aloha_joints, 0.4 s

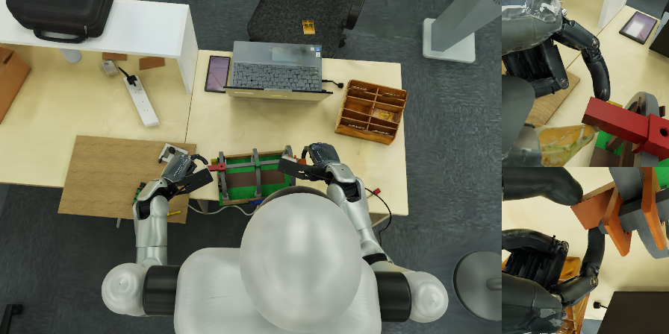R joints -22 0 19 -97 61 39 21, 407 -111 138, 8 32 -94, 99 11 12, 20, tips 29 114 123, 18 143 135, 2 107 74, -19 110 78, -39 109 74. L joints -7 3 6 -103 -45 -36 -8, 371 198 164, 10 -69 -72, -99 -14 0, 26, tips 55 -112 114, 58 -146 129, 28 -105 67, 7 -114 72, -12 -119 68. Camera -21 46 1323, 33 1 -94, 3 -100 0
[-0.118, 0.046, 0.097, -1.794, -0.777, -0.634, -0.138, 0.28, 0.055, -0.112, 0.114, 0.058, -0.146, 0.129, 0.028, -0.105, 0.067, 0.007, -0.114, 0.072, -0.012, -0.119, 0.068, -0.380, 0.001, 0.328, -1.686, 1.072, 0.682, 0.368, 0.22, 0.029, 0.114, 0.123, 0.018, 0.143, 0.135, 0.002, 0.107, 0.074, -0.019, 0.110, 0.078, -0.039, 0.109, 0.074]

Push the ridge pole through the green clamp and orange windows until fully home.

[-0.118, 0.045, 0.097, -1.794, -0.777, -0.634, -0.138, 0.34, 0.055, -0.113, 0.114, 0.058, -0.145, 0.129, 0.028, -0.105, 0.067, 0.007, -0.114, 0.072, -0.012, -0.119, 0.068, -0.380, 0.001, 0.328, -1.686, 1.072, 0.682, 0.368, 0.14, 0.029, 0.114, 0.123, 0.018, 0.142, 0.135, 0.002, 0.107, 0.074, -0.019, 0.110, 0.078, -0.039, 0.109, 0.074]
